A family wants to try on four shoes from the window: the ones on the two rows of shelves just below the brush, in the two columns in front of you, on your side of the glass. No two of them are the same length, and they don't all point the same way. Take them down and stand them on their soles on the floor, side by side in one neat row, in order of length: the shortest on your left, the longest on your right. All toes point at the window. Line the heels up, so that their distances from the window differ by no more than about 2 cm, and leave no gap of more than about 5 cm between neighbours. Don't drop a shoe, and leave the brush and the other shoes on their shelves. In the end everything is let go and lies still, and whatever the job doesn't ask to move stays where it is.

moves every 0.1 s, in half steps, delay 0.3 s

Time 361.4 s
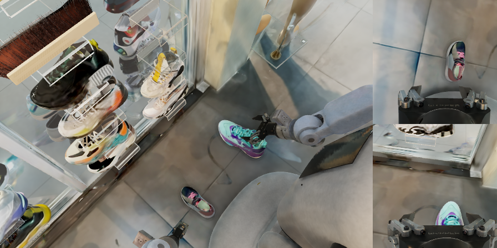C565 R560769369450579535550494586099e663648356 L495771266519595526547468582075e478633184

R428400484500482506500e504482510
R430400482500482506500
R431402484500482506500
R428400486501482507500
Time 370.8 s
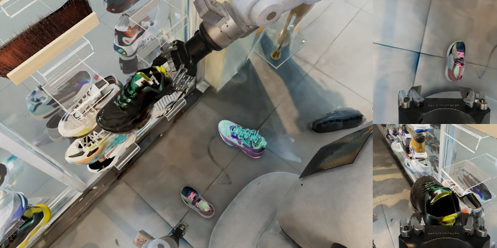C565 R478643339431569479467495594071e612566388 L495771266519595526547468582075e478633184

R527576493499516490490
R528578492499514490490
R528578489496514490490
R528578492496514490490
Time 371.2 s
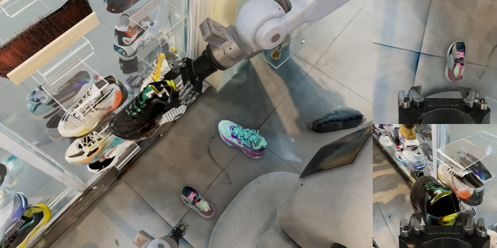C565 R482655339432572485477499597071e610569389 L495771266519595526547468582075e478633184

R528576492496514490490e481550510
R528576495497514489490e483556511
R526576492496514490490
R524574493497514491490
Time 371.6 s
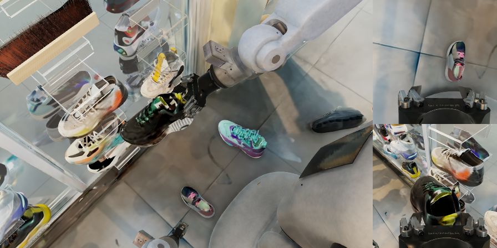C565 R487671338436576492489502599071e605575390 L495771266519595526547468582075e478633184

R526576495497516491490
R527578496497516491490
R527578493497514489490e482558501
R527578496497514489490e484562501
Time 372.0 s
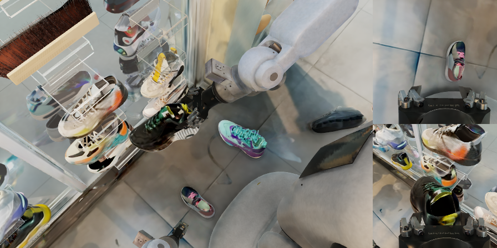C565 R491685338439579497501504600071e601585392 L495771266519595526547468582075e478633184

R523574495497514491490
R524574496497514491490
R527576496496516490490
R525578497497516489490
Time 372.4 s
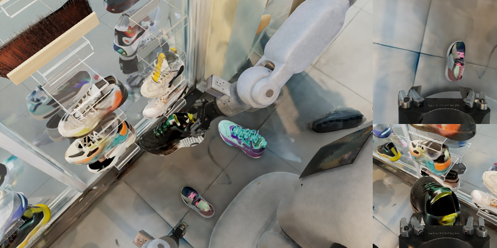C565 R495699338444583503513505599071e597595392 L495771266519595526547468582075e478633184

R524578496499514490490e489564491
R525576497497514491490e496568490
R525576497496516490490
R521574499497516491490
